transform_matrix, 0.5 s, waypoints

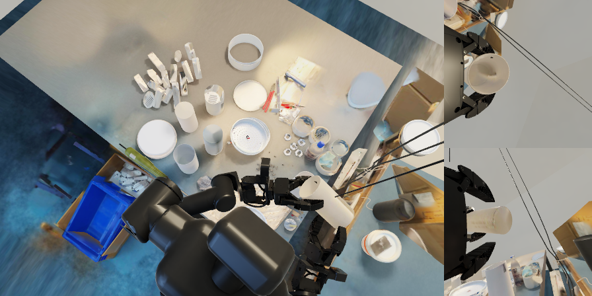R 329 -208 300, 93 24 28, 16 42 -89, 105. L 360 -125 358, 51 -82 26, -76 -28 59, 83. Camera 60 57 1280, 23 18 -96, 60 -80 0
right matrix: 0.336 0.162 0.928 0.329 -0.875 0.417 0.244 -0.208 -0.347 -0.894 0.282 0.300; gripper: 0.105
left matrix: 0.409 -0.760 0.506 0.360 0.495 -0.281 -0.822 -0.125 0.767 0.586 0.261 0.358; gripper: 0.083

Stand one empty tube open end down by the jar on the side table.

right matrix: 0.340 0.171 0.925 0.370 -0.874 0.420 0.244 -0.196 -0.347 -0.891 0.292 0.315; gripper: 0.101
left matrix: 0.410 -0.760 0.505 0.359 0.491 -0.282 -0.824 -0.126 0.769 0.586 0.257 0.355; gripper: 0.069
